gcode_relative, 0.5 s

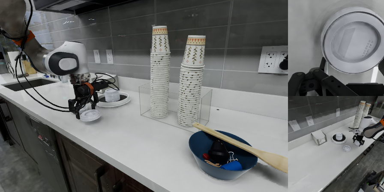R 491 74 31, 0 4 -100, -100 -3 0, 85. Camera 130 -571 358, 75 57 -34, 59 -80 -5

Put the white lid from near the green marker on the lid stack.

G91 G1 X0.1 Y0.2 Z0.6 A0.0 B0.0 C0.0 S82.6
